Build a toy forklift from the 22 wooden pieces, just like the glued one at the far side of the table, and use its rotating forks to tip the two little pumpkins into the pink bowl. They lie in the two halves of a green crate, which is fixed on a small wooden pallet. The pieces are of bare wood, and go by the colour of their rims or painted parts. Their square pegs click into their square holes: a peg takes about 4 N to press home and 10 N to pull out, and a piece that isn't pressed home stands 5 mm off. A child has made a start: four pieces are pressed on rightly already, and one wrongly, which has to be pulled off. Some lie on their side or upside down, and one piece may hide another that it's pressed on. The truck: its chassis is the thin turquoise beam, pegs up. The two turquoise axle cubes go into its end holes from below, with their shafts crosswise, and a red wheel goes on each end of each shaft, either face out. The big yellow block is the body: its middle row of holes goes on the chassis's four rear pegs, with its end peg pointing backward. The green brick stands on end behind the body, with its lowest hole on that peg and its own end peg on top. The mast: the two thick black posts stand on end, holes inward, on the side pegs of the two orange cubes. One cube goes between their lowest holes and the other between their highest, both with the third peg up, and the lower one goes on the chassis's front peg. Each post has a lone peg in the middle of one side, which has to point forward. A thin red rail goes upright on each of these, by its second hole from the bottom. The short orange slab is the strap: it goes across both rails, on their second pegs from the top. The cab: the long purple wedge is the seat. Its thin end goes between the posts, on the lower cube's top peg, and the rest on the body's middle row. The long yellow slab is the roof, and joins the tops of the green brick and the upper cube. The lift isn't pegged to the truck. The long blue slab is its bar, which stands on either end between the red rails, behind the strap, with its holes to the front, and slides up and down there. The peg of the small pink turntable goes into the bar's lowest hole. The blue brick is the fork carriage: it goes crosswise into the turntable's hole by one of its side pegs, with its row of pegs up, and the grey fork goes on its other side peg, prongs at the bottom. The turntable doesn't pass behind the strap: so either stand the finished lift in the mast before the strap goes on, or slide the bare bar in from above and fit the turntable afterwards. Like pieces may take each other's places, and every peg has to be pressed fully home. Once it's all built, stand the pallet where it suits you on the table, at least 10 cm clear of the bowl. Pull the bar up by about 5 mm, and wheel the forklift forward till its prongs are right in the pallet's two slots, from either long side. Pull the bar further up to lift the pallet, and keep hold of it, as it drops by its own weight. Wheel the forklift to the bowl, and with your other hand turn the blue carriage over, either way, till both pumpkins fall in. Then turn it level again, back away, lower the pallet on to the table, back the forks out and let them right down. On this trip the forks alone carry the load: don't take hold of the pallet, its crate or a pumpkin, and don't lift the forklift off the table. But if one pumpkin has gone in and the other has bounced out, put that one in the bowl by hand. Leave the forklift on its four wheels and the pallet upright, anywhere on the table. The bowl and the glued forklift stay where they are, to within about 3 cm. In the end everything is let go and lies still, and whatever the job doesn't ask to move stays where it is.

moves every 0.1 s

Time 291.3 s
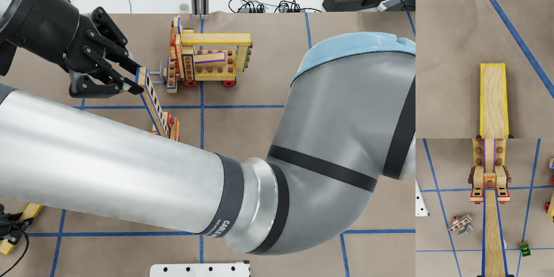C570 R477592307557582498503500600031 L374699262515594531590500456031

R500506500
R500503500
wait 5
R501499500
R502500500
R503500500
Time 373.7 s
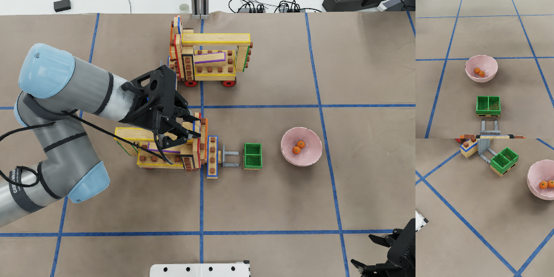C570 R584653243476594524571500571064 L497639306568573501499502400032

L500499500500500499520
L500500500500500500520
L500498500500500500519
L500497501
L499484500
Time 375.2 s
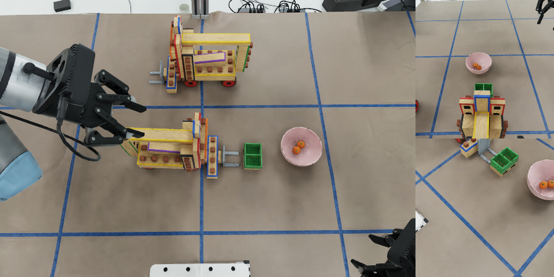C570 R584653243476594524571500571064 L471621302569573501500502400052

L435482487
L456487491
L473491494
L485494497
L493496498
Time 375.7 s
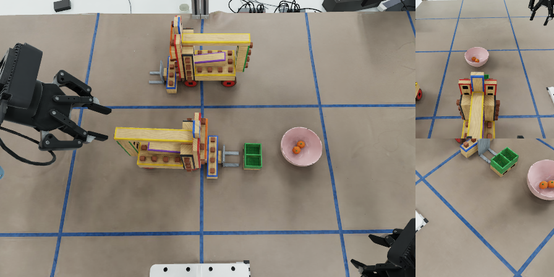C570 R584653243476594524571500571064 L455617299569573501500502400052

L497498499
L499498499
hold
hold
hold
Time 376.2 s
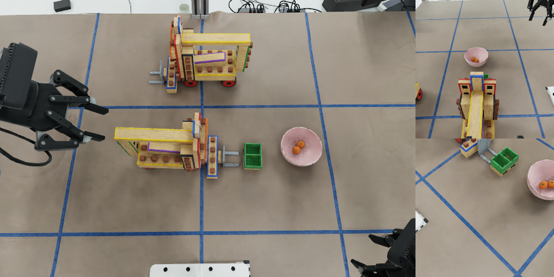C570 R584653243476594524571500571064 L454616298569572501499502400052

hold
hold
hold
hold
hold
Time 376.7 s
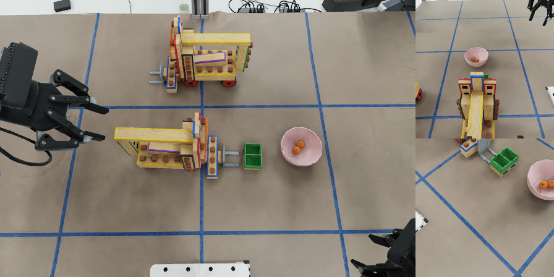C570 R584653243476594524571500571064 L454616299569573501499502400052

hold
hold
hold
hold
hold
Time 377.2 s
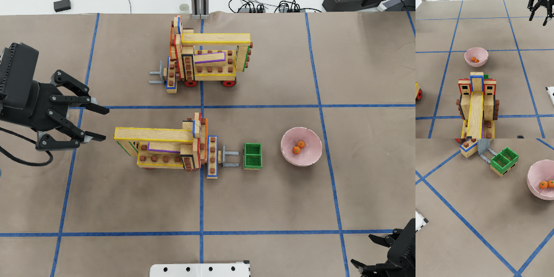C570 R584653243476594524571500571064 L455616298569573501499502400052

done
